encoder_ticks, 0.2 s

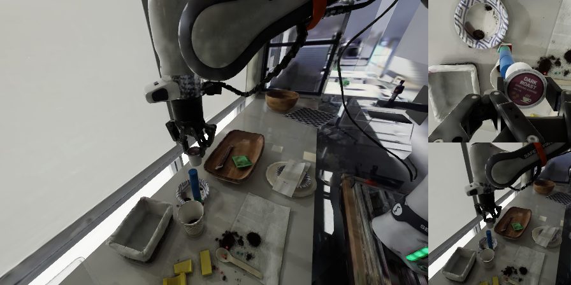R joints 0 15 21 -99 -7 115 -78, 603 202 315, 2 -1 -100, -98 -19 -1, 50. Camera 362 467 579, 45 -70 -56, -86 -51 -6
2043,2222,2292,920,1963,3353,1161,50

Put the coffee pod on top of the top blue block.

2049,2259,2294,946,1958,3352,1161,10
